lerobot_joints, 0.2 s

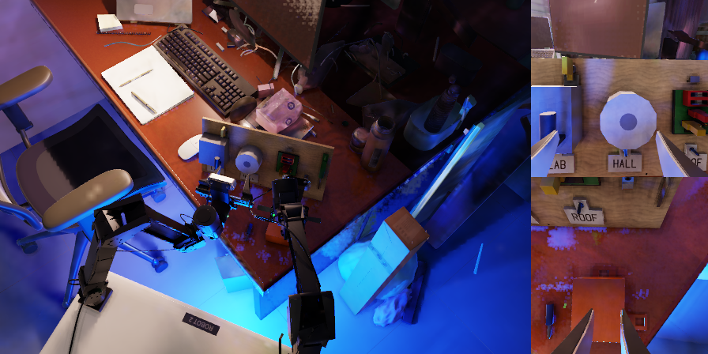R joints 29 98 80 -44 9 19, 385 -125 109, 46 9 -88, 14 -99 -3, 25. L joints -45 115 49 74 -48 4, 428 63 141, 100 7 6, 7 -100 2, 86. Camera -153 -269 1244, 47 19 -86, 37 -93 0
{"right_j1.pos": 29.0, "right_j2.pos": 98.2, "right_j3.pos": 80.1, "right_j4.pos": -43.8, "right_j5.pos": 9.4, "right_j6.pos": 18.5, "right_grip.pos": 29, "left_j1.pos": -44.5, "left_j2.pos": 115.1, "left_j3.pos": 49.0, "left_j4.pos": 74.1, "left_j5.pos": -48.3, "left_j6.pos": 4.2, "left_grip.pos": 98}

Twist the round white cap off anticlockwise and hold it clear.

{"right_j1.pos": 29.0, "right_j2.pos": 94.8, "right_j3.pos": 75.8, "right_j4.pos": -38.2, "right_j5.pos": 10.7, "right_j6.pos": 17.0, "right_grip.pos": 28, "left_j1.pos": -45.0, "left_j2.pos": 122.8, "left_j3.pos": 56.4, "left_j4.pos": 78.2, "left_j5.pos": -50.6, "left_j6.pos": 8.2, "left_grip.pos": 98}
